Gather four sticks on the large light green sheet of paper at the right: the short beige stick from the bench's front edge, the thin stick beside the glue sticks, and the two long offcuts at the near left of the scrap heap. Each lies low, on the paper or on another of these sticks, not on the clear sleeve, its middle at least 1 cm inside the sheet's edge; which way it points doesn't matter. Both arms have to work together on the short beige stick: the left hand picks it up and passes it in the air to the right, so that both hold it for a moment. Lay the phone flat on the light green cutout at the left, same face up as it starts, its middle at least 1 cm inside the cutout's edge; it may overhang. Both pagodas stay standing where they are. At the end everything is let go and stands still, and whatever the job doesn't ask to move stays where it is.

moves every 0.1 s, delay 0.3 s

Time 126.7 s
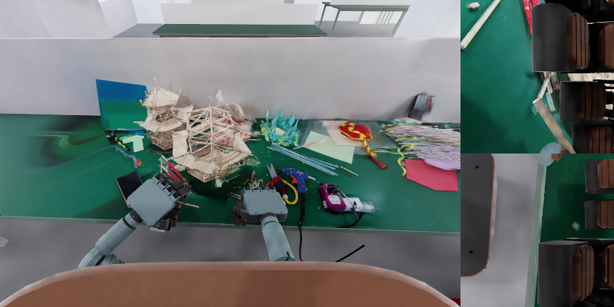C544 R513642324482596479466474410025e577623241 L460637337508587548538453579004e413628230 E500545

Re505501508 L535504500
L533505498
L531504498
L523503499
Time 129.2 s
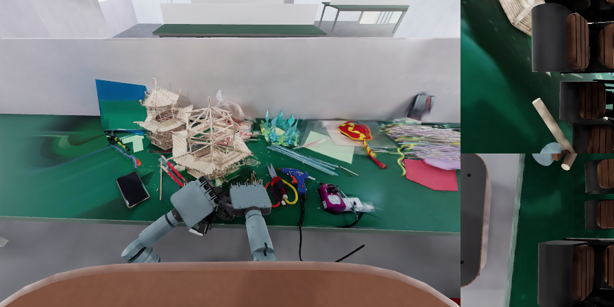C544 R504642329483596480467475409025e573620251 L491639336516585550552450569003e425625240 E500545

R499497500499500501495
R500499500499500500495
R500501500500500500493
R500500500500500500495
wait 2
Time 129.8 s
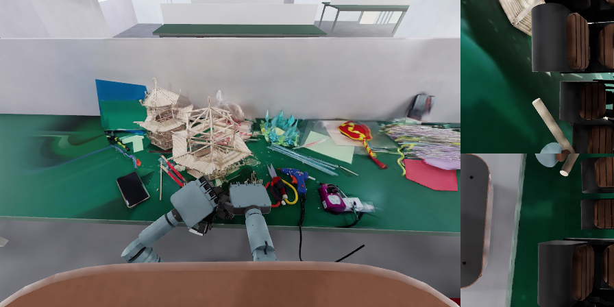C544 R503641329482596478467473409017e572620251 L491639336516585550552450569003e425625240 E500545

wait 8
R500502500
R500503500501501500500
hold
hold
hold
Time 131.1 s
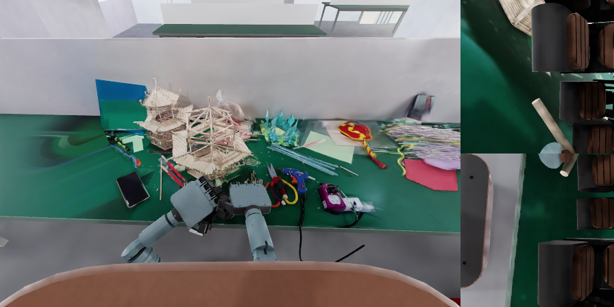C544 R503641329482596479467474409012e572620251 L491639336516585550552450569003e425625240 E500545

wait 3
R500500500500500500495
R500500500500499500495
R500500500500499500495
R500500500500500500495
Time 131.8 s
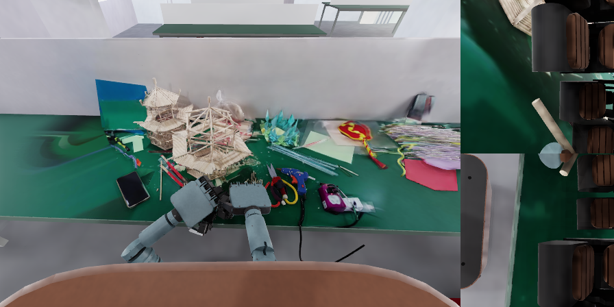C544 R503642329482596479466474409010e572620251 L491639336516585550552450569003e425625240 E500545

hold
hold
hold
hold
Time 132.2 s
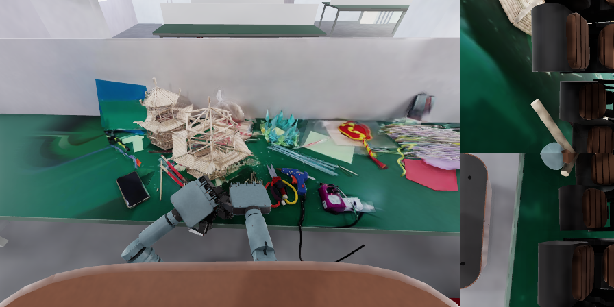C544 R503642329482596479467474409001e572620251 L491639336516585550552450569003e425625240 E500545

R500500500500500500506
hold
hold
hold
hold
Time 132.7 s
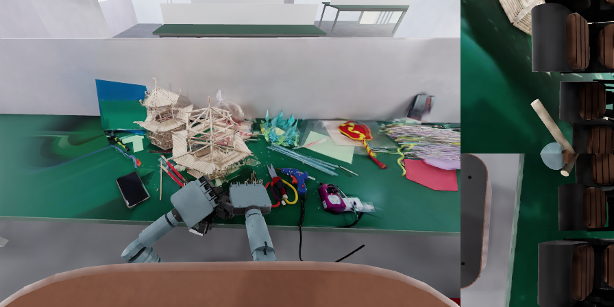C544 R503641329482596479467474409002e572620251 L491639336516585550552450569003e425625240 E500545

L500501500500500500515
L500501500500500500515
L500500500500500500518
L500500500500500500512
L500501500500500500506
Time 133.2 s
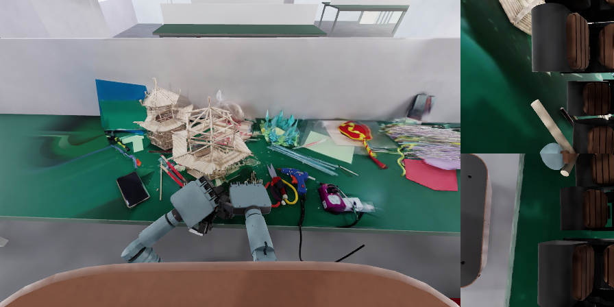C544 R503641329482596479467474409002e572620251 L491639336516585550552450569007e425625240 E500545

hold
hold
hold
L497500500
